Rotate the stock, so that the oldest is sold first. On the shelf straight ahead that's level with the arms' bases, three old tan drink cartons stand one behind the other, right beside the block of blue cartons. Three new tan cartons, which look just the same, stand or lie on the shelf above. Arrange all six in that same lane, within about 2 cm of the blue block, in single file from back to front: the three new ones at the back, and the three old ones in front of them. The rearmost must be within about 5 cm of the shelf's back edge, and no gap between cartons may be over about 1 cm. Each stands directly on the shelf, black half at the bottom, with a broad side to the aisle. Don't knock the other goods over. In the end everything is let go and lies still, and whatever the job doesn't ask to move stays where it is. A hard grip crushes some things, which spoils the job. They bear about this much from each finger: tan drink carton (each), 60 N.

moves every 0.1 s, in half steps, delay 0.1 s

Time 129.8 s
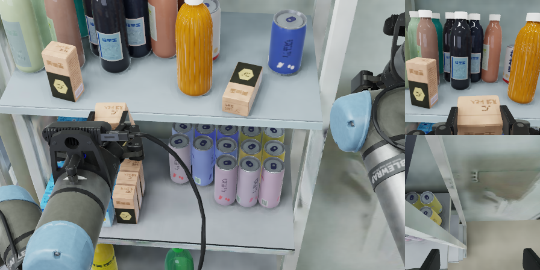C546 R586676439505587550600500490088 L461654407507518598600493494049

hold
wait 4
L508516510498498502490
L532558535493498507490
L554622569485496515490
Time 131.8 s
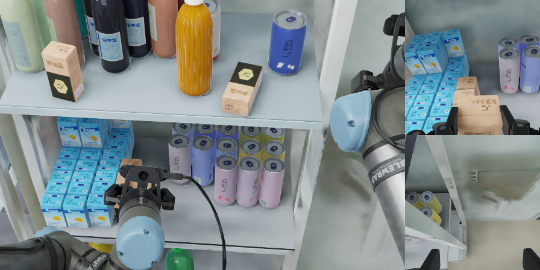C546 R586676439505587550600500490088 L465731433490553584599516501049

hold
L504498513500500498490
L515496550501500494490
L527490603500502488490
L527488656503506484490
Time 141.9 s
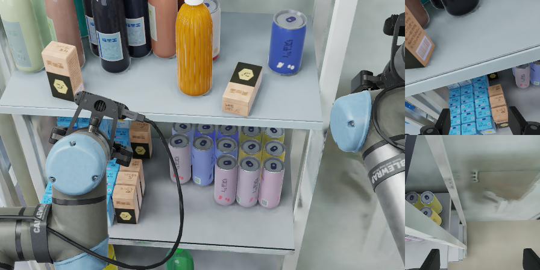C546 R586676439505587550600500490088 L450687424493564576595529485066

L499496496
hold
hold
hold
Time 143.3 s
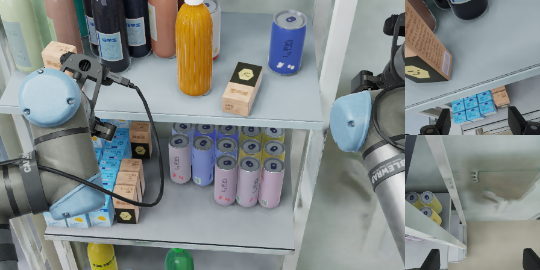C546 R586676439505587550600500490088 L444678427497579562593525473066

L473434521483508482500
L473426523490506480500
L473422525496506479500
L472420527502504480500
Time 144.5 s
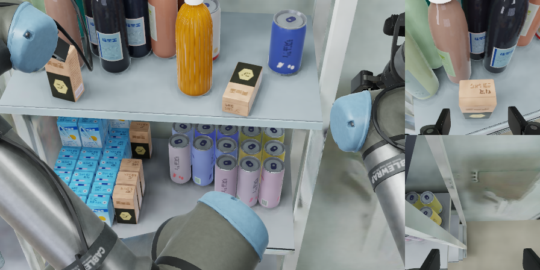C546 R586676439505587550600500490088 L432646437521578559594500467066

hold
hold
L502506509
L507514518
L507514518
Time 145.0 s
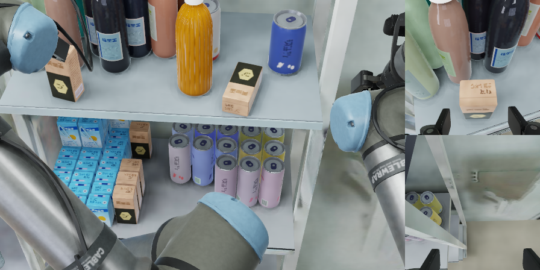C546 R586676439505587550600500490088 L432646438521578559594500467066

L505516515
L503514517
L505516515
L505514515
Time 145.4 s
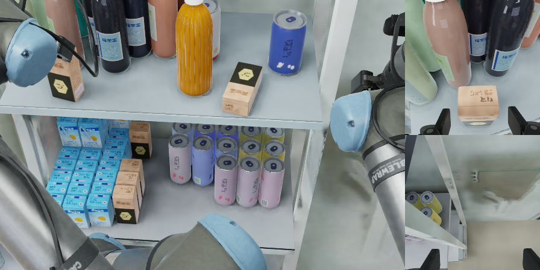C546 R586676439505587550600500490088 L434649441521578559594500467066

L505514515
L505514517
L502510511
L502510509
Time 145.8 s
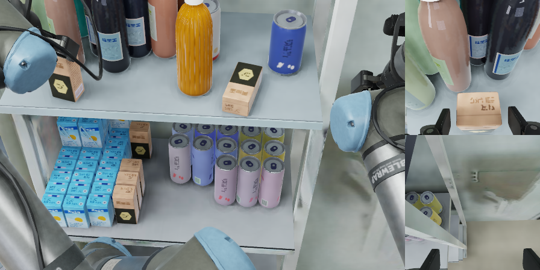C546 R586676439505587550600500490088 L434651444521578559594500467066

L502510509
L502508509500500500464
L501504504500500500464
L500502502500500500466
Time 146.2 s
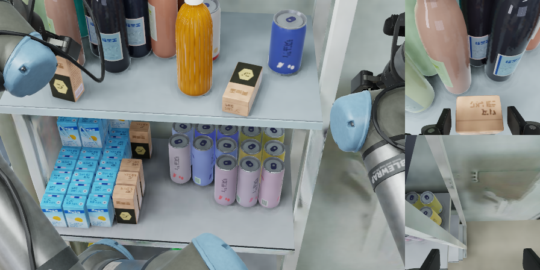C546 R586676439505587550600500490088 L435652445520578559594500467057

L500504502500500498481
L500504502500500498482
L500504502498500500482
L500500500498500500482
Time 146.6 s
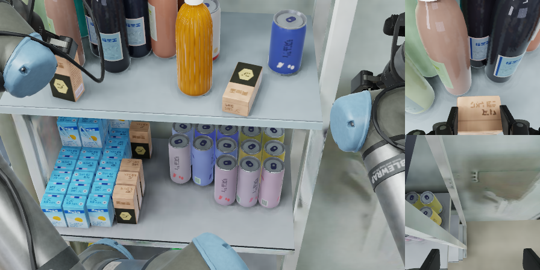C546 R586676439505587550600500490088 L435652445521577560594500467048

L500498498
L500490488
L501482482
L502476478
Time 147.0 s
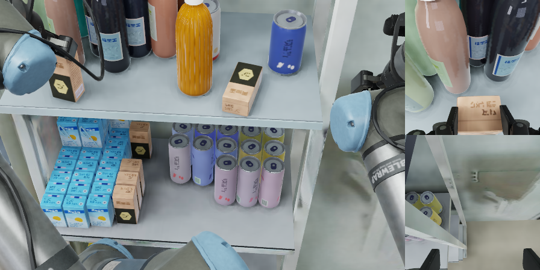C546 R586676439505587550600500490088 L435651444521578559594500467048

L503480482
L502488488
L501496496
hold
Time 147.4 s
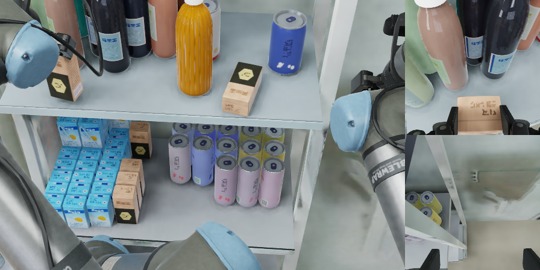C546 R586676439505587550600500490088 L435648441521578559594500467048

hold
hold
L508500500500502500490
L534500494500510500490
L570500485500520500490
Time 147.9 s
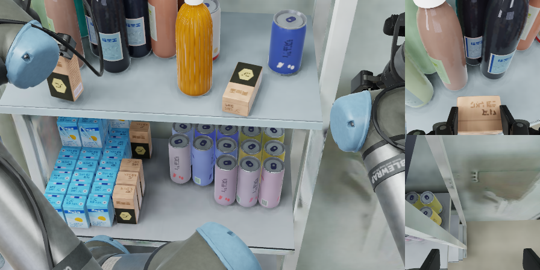C546 R586676439505587550600500490088 L436648441521578559594500466048

L605502471500532500490
L628502457500538500490
L639504443502544500490
L640502429502544498490
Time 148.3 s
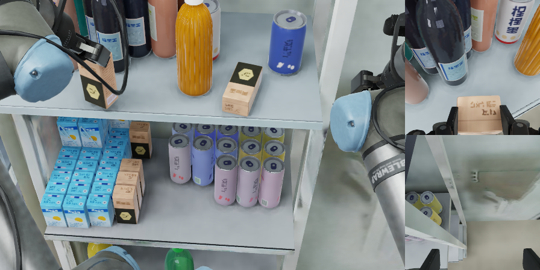C546 R586676439505587550600500490088 L455648435533578554585500448048

L632502417500544498490
L619502413500542498490
L597502417500538500490
L572502432500530500490
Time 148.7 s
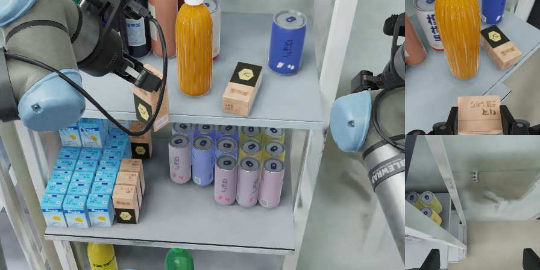C546 R586676439505587550600500490088 L479648421547577543568500427048

L543502455500518500490
L518502481500508500490
L503502494
hold
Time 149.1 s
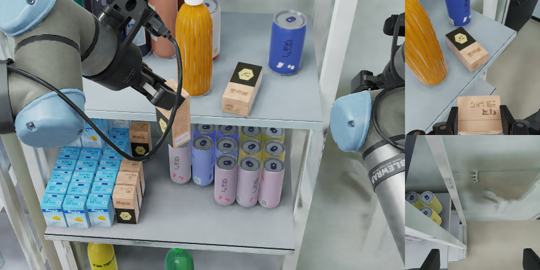C546 R586676439505587550600500490088 L486648413551577538560500420048

hold
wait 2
L499508504
L496532509499500504490
L493568517498500510490
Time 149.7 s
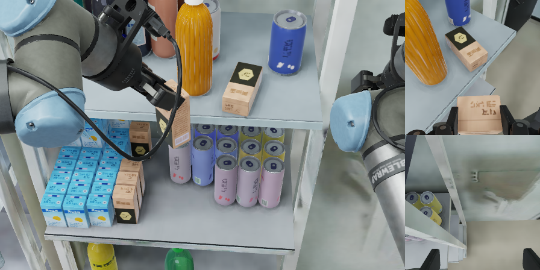C546 R586676439505587550600500490088 L486649413551577538560500420048

L490604522495500515490
L489634524495502517490
L492658523496502522490
L495678517497502524490
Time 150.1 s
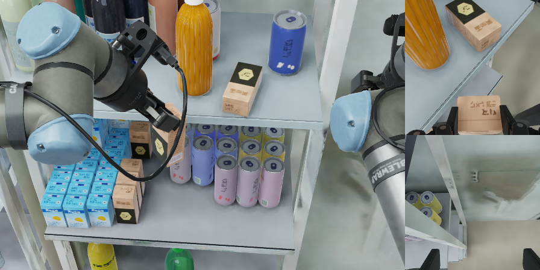C546 R586676439505587550600500490088 L484669418544582536559503419048

L497690507501500525490
L496694497504498523490
L495692485506498523490
L493680474506498522490
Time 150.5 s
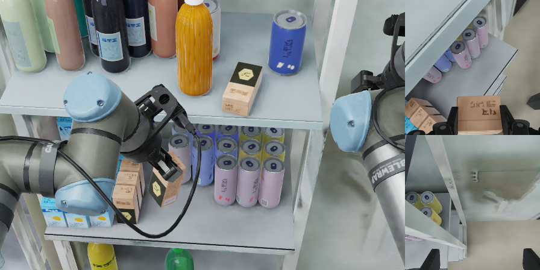C546 R586676439505587550600500490088 L484703419531588537558513420048

L488664465508500520490
L487644461509498516490
L485618460508498512490
L488588467506498509490
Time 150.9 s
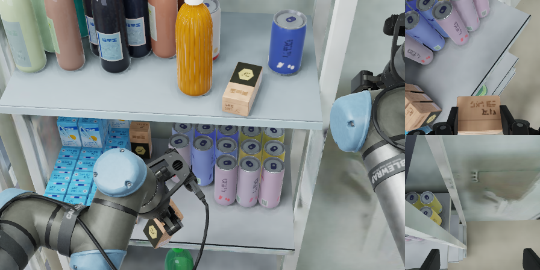C546 R586676439505587550600500490088 L482732413520589541557524421048

L490552478505500505490
L496524491
L498506498
hold
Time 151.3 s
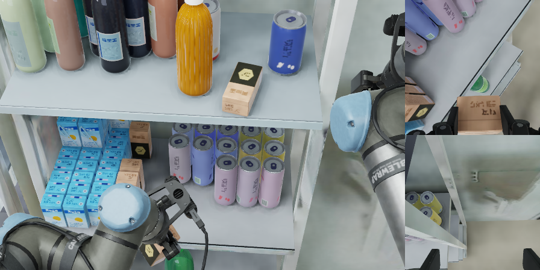C546 R586676439505587550600500490088 L480741409517588544556528422048

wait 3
L499500506
L502496521503494496490
L504490544505486493490
L505484568509478487490
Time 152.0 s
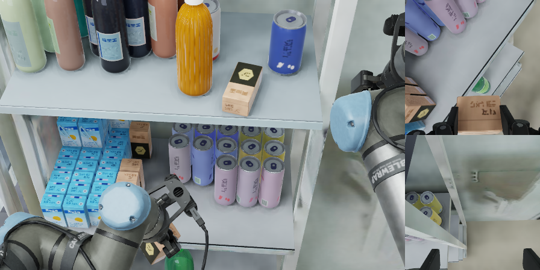C546 R586676439505587550600500490088 L480741411517588545558528423048

L501480590511474484490
L498476606512470478490
L493474619515466476490
L484474627517464475490
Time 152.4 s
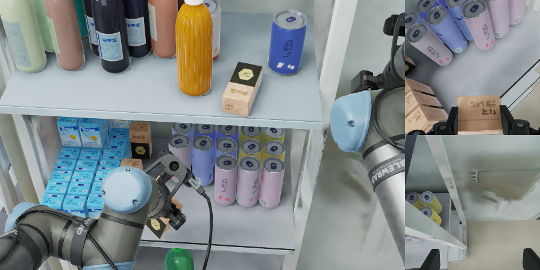C546 R586676439505587550600500490088 L481737428518582554573526436048

L475478632519464475490
L464480632519462473490
L457482630521462474490
L448484622521464474490
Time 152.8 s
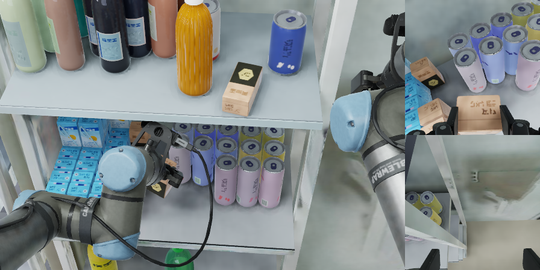C546 R586676439505587550600500490088 L476733452517572568589519458048

L442486611521468476490
L440490598519470477490
L441492584518472479490
L444496571518476483490
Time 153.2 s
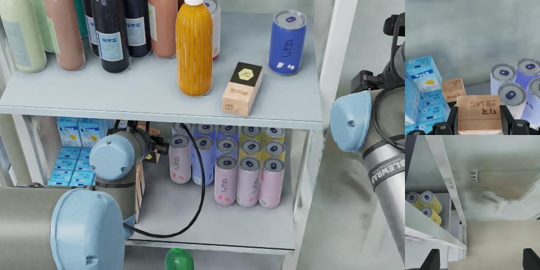C546 R586676439505587550600500490088 L466731471512560579598508480048

L451496556515482485490
L462498540510486490490
L477498524505492493490
L490500510
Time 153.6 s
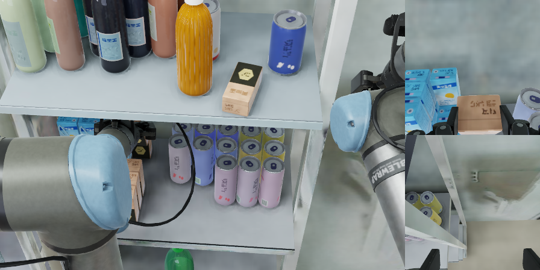C546 R586676439505587550600500490088 L458730481507552585600501491048

L495498503
hold
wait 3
L500512502498500500490
L499524504494500501490
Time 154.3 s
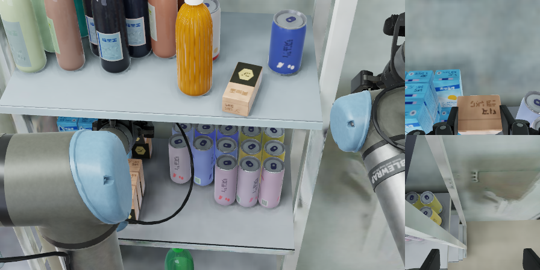C546 R586676439505587550600500490088 L457730482507552585600500492048

L502522502
L501522504494500501490
L503526505494500501490
L501524506494500501490
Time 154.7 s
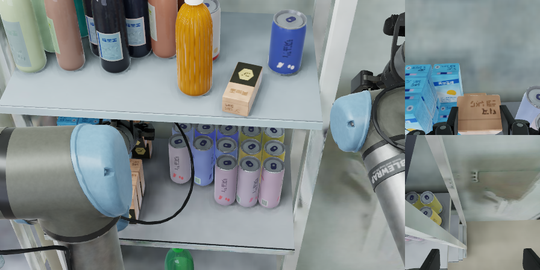C546 R586676439505587550600500490088 L457734482507555583600500492048

L501522504494500501490
L501524506492500500490
L501522504494500501490
L501522506494500501490
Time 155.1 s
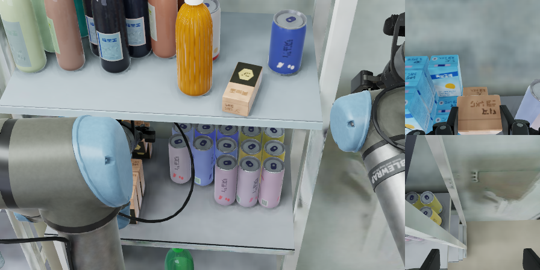C546 R586676439505587550600500490088 L457739484506558581600500492048

L500526508494500501490
L500524508492500500490
L502524511492500500490
L502524513490500500490
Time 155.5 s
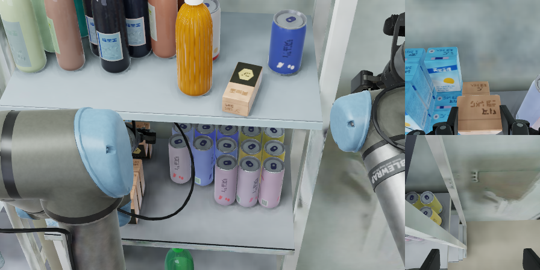C546 R586676439505587550600500490088 L456743485506562578600500492048

L502524513490500500490
L500522512490500500490
L501524515487500502490
L501524515487500502490
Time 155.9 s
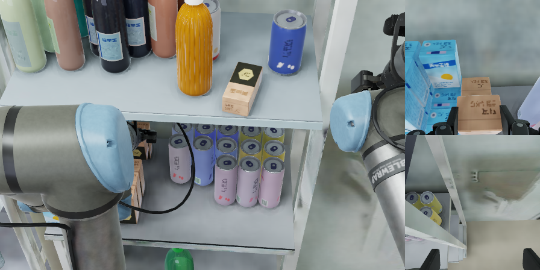C546 R586676439505587550600500490088 L456747487506567574600500492048

L501524515485500501490
L501526515485500501490
L501526516485500501490
L501528515487500502490
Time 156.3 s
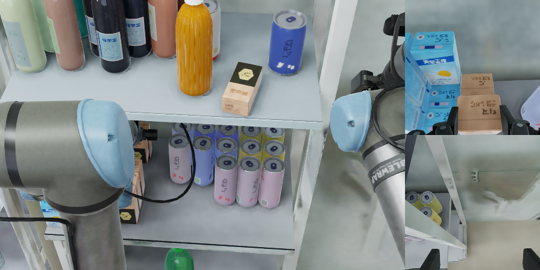C546 R586676439505587550600500490088 L456751490505573568600500493048

L500528512490500500490
L502526511490502500490
L501524504494502501490
L500522502
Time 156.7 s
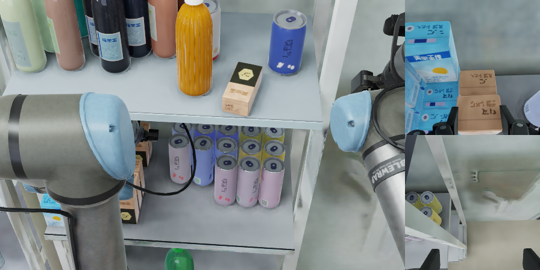C546 R586676439505587550600500490088 L457756492505577563600500492048

L500520500
L500516500
L500510498
L500506498
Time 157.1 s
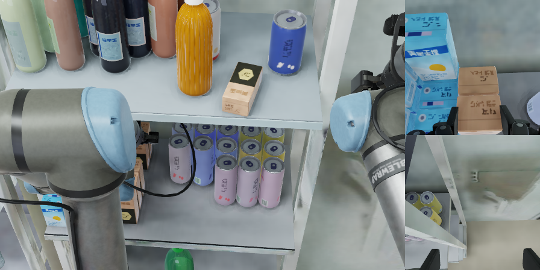C546 R586676439505587550600500490088 L457759493505578563600500492048

L500504498500500500519
L500504500500500500519
L500502500500500500519
L500502498500500500509
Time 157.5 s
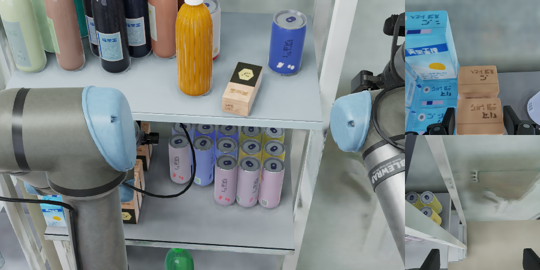C546 R586676439505587550600500490088 L457759493505578563600500492062

L501498496
L501494494
L500484488504500499500
L499478484508500500500
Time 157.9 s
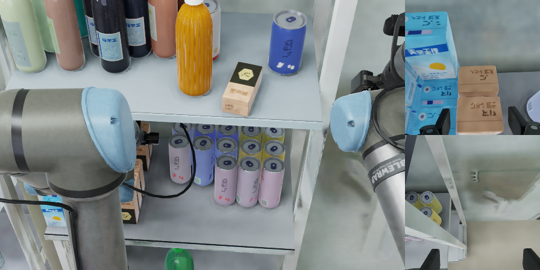C546 R586676439505587550600500490088 L457758492505577563600500492067

L499472482511500498500
L499472482510500500500
L499476484510500500500
L498488489506500499500
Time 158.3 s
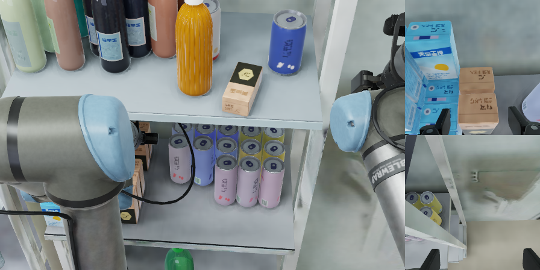C546 R586676439505587550600500490088 L456753489506573568600500492067

L499498496
hold
hold
hold
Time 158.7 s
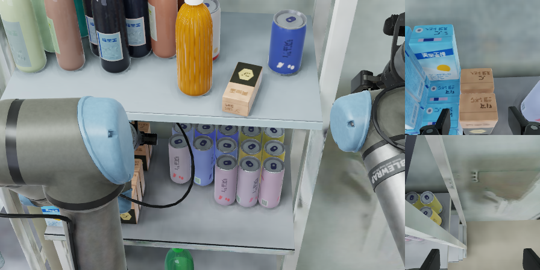C546 R586676439505587550600500490088 L456752488506572569600500492067

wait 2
L505498495499502504500
L518494481502512513500
L538486460501526525500
L554480441503540537500
L563474425503550547500
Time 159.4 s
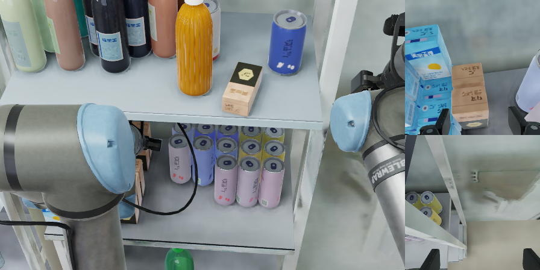C546 R586676439505587550600500490088 L460751484506572569598510482067

L566472411506556554500
L564470402507560558500
L556472399507560558500
L548476401507558558500
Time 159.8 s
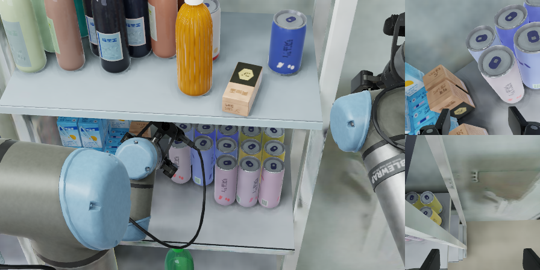C546 R586676439505587550600500490088 L472746467505572570577542451067

L538480408508554553500
L530482420507546546500
L518486438505534536500
L511492461504522523500
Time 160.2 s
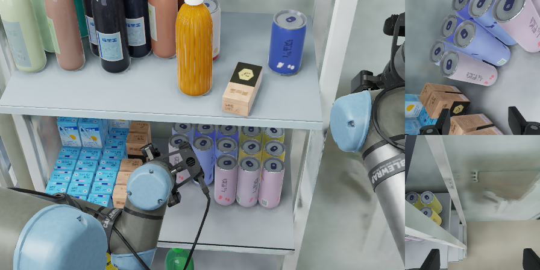C546 R586676439505587550600500490088 L478742451505570571540564434067

L505498483500510510500
L503500496
hold
hold
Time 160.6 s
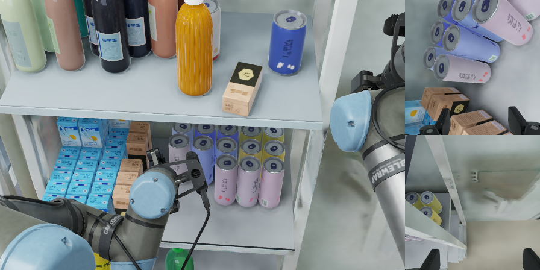C546 R586676439505587550600500490088 L479742448505570571531567432067

hold
L506492499502504502500
L518476493502514509500
L534452484504528519500
L546428472506542530500
L557408458509552538500
